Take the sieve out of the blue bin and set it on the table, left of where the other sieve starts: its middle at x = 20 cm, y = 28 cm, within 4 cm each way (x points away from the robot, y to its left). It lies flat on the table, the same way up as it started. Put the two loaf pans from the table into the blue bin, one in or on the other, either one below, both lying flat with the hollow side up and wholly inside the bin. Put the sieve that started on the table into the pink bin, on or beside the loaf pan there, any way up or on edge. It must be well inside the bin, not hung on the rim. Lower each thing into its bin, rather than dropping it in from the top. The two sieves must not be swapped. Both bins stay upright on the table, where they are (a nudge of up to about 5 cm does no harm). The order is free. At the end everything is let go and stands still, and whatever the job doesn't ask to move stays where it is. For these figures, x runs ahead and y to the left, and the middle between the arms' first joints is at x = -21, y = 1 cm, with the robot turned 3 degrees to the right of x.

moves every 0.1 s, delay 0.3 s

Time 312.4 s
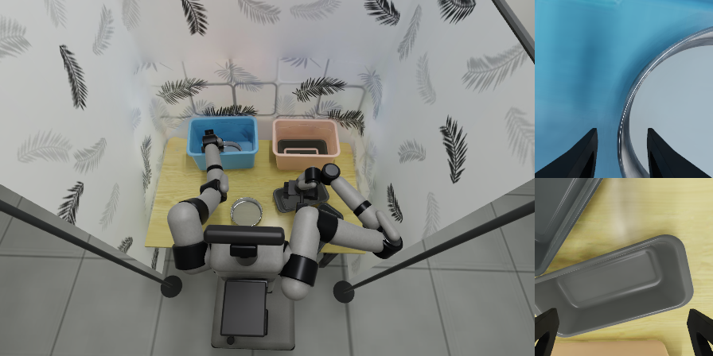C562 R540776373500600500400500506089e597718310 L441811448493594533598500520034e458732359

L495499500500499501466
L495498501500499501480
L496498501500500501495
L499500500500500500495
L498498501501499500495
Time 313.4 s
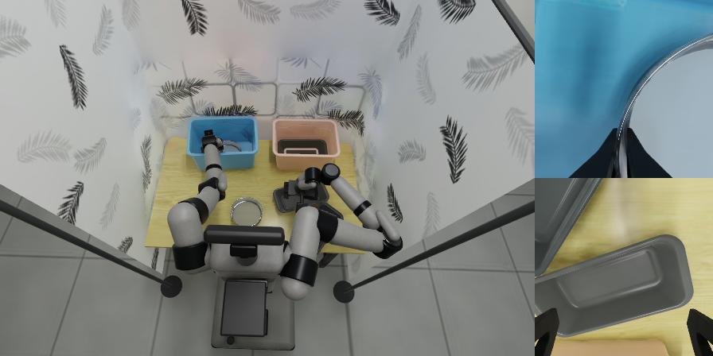C562 R540776373500600500400500506089e597718310 L440812447493594533598500521006e457731360

hold
hold
L499498501
L499498501
hold
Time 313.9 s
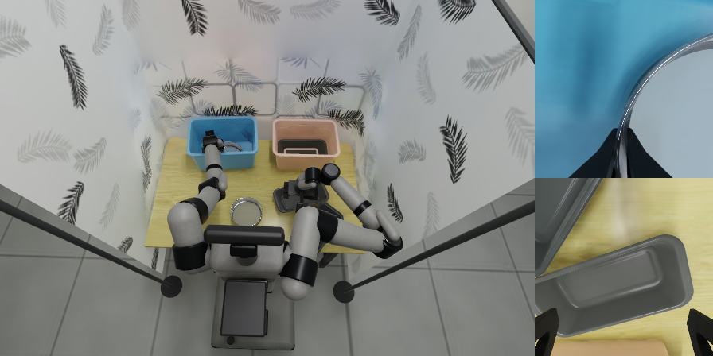C562 R540776373500600500400500506089e597718310 L440812447493594533598500521006e457731360

L501502499
L501502499
hold
L499498501
L499498501
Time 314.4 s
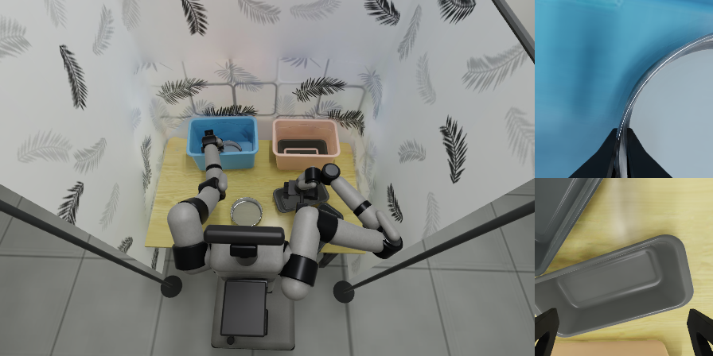C562 R540776373500600500400500506089e597718310 L440812447493594533598500521006e457731360

L499499501
L502502499
hold
hold
hold
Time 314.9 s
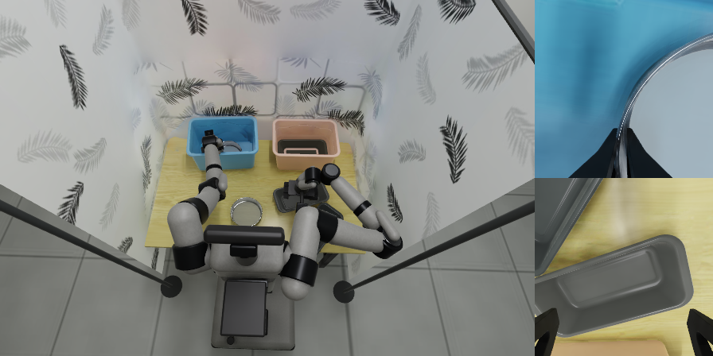C562 R540776373500600500400500506089e597718310 L440812447493594533598500521006e457731360

L499491502
L499482503
L500473505
L504469506
L504461504
L502454504
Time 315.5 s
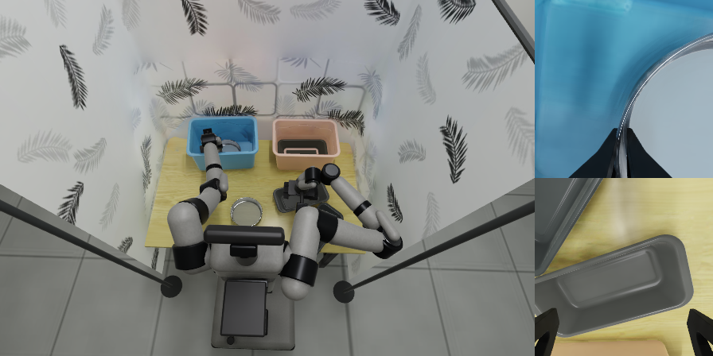C562 R540776373500600500400500506089e597718310 L439806449492594533598500522006e458732359

L502447504506501501496
L502444503510501501496
L501446501515500500496
L499455497516500500496
L498457495517499500496
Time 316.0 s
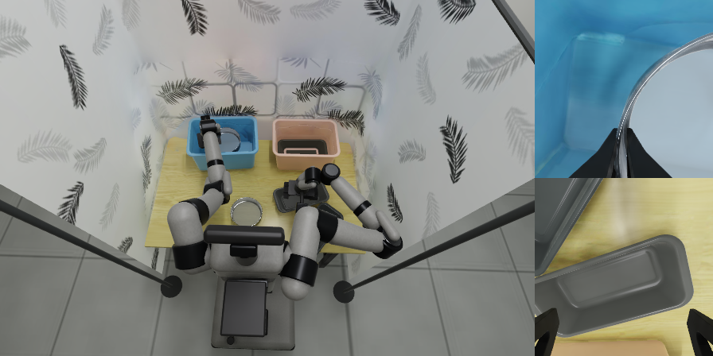C562 R540776373500600500400500506089e597718310 L439783451492592539598500521006e461734358

L497456495517498500496
L497460491517496497496
L495466486517495494496
L498485490509497495496
L502498497502500498496
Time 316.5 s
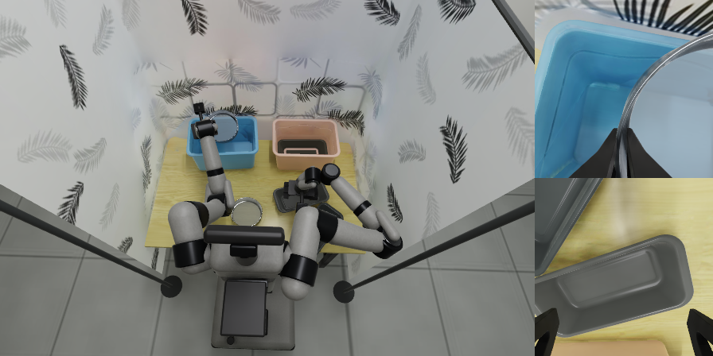C562 R540776373500600500400500506089e597718310 L438755450491574567597492523006e463745351

L505503501
L503501500
L504501501
L503501501
L502501500
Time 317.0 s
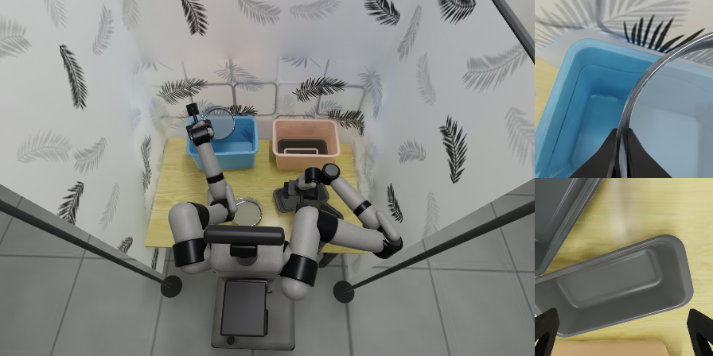C562 R540776373500600500400500506089e597718310 L436751447491569572596486525006e465748348

L502501500
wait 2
L501499501e499500500
L502494504502502502496e495501500
L502488507504504505496e490501500
L504479511506507507496e483501501
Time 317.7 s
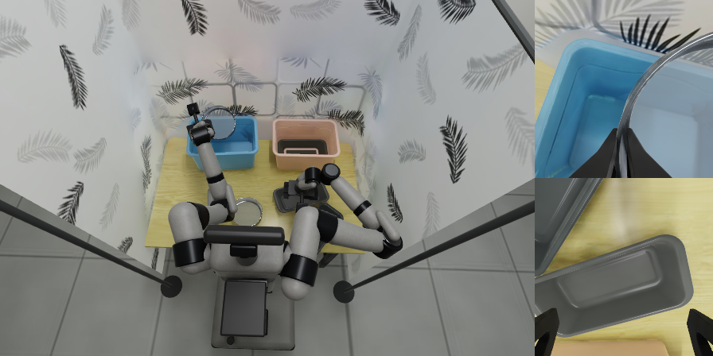C562 R540776373500600500400500506089e597718310 L438751448493569572596485523006e464748348

L508473514507510509496e477499503
L512468516508512510496e471497503
L516469515508514511496e466496503
L516471512508515513496e461494502
L518476508507517514496e457491500
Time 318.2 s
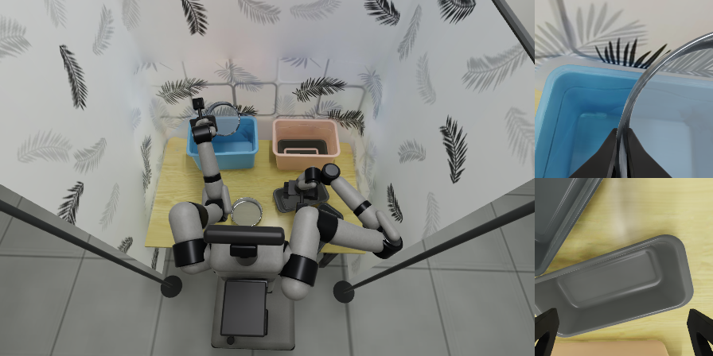C562 R540776373500600500400500506089e597718310 L444742453500561579599492507006e455748349

L519481504505517515496e454487500
L519487500503517515496e452481499
L515494495501517515496e450476498
L508503490498516514496e449471495
L500511485495514514496e449467492
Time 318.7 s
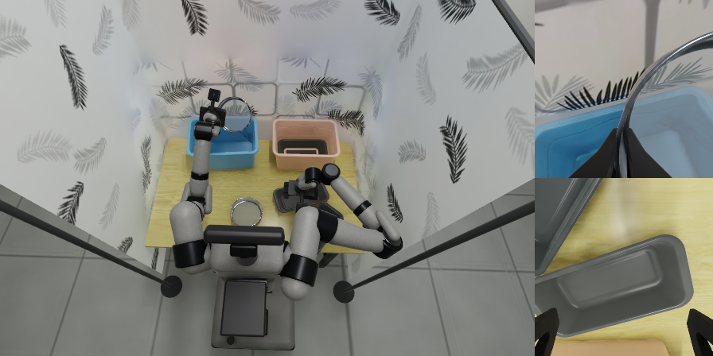C562 R540776373500600500400500506089e597718310 L458733456515554583596513474006e435743349

L491516481493512513495e451462489
L482520476491510512495e453458485
L470522472489506510495e455454482
L461521469487503509495e460451479
L453518467487499507495e465449476
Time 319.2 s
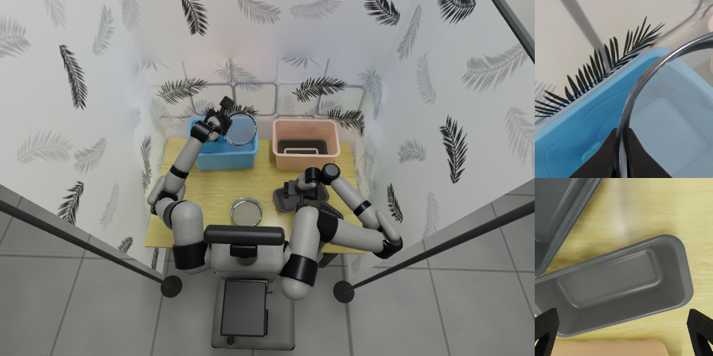C562 R540776373500600500400500506089e597718310 L462741446526567569580525445006e412727345

L449514465487496505495e470449473
L445510463487493504495e475450470
L442505463488490503495e480452469
L444499464490488502495e485454468
L446496465491486501495e489457468
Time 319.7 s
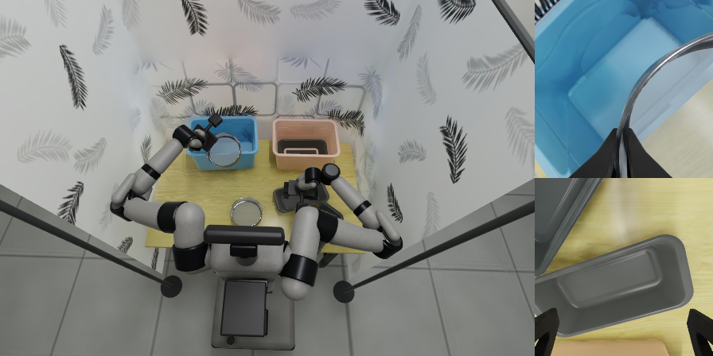C562 R540776373500600500400500506089e597718310 L443753427521585547577515438006e395704334

L450492467493486500495e493460468
L455489470495486500495e496465470
L461488472496486500495e499470472
L468489477497488499495e501475476
L474490482498490499495e502480481
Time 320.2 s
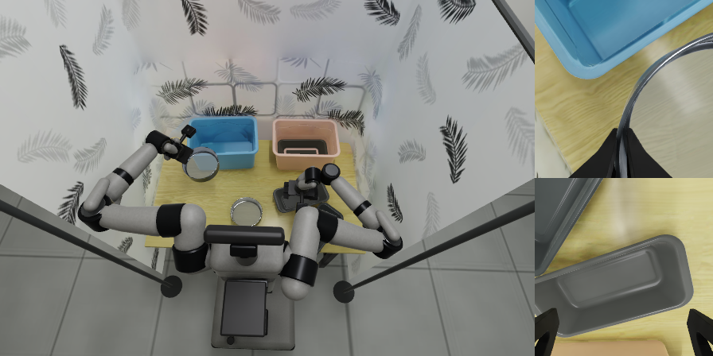C562 R540776373500600500400500506089e597718310 L419754409514593534589504454006e389685320

L481491488500492500495e502486486
L488493494501495500495e501492491
L493496498e500497496
L499498501
hold
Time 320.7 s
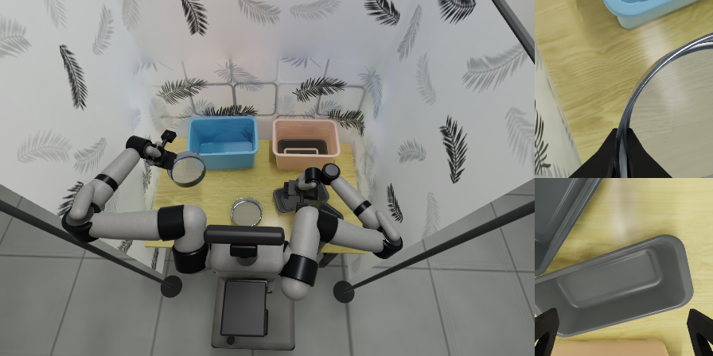C562 R540776373500600500400500506089e597718310 L408750400511594532595500469006e389676312

hold
hold
hold
hold
hold
